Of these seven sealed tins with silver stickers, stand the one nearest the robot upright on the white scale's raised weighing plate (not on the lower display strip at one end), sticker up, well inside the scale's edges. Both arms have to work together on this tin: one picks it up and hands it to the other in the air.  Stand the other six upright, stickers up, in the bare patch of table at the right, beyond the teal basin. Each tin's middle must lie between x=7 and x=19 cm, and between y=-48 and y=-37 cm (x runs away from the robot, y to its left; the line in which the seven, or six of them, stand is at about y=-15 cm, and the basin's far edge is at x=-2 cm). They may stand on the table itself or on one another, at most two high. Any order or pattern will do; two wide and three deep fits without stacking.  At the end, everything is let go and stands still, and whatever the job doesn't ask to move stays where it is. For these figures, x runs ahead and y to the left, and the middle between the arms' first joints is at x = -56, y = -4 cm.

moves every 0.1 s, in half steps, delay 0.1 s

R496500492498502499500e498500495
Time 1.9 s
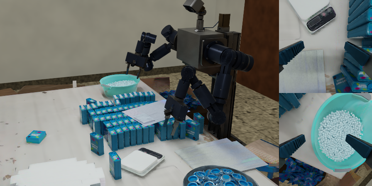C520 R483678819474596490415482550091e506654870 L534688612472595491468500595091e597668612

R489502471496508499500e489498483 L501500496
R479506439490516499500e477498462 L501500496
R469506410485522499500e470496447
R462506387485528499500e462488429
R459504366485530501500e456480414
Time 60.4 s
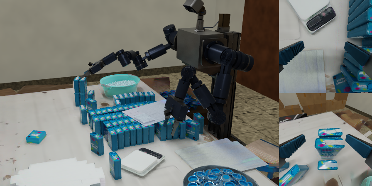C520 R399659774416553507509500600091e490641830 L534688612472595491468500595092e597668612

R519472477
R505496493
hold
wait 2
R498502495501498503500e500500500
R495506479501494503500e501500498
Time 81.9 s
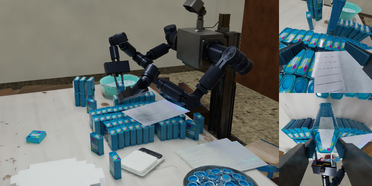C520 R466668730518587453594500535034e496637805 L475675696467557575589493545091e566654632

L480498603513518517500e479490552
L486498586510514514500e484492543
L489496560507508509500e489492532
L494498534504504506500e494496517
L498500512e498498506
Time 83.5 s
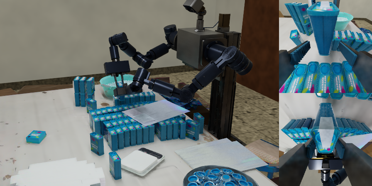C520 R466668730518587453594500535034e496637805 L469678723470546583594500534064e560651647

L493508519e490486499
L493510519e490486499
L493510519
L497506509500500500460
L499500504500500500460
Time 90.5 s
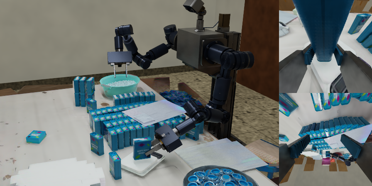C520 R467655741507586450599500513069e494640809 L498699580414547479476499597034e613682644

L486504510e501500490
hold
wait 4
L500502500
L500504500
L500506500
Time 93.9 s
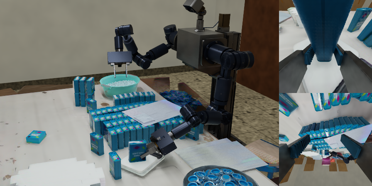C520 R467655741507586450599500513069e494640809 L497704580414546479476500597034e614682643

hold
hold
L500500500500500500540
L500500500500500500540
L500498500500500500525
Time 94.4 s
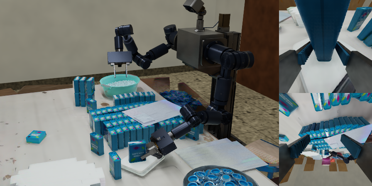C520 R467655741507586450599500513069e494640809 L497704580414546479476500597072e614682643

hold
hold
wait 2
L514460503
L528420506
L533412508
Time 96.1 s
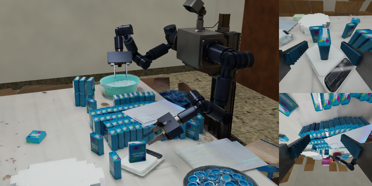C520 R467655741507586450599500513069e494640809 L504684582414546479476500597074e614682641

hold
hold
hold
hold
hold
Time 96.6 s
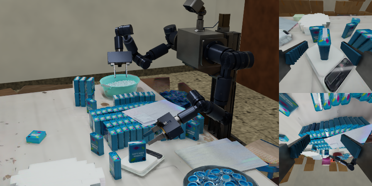C520 R467655741507586450599500513069e494640809 L504684582414546479476500597074e614682641

done
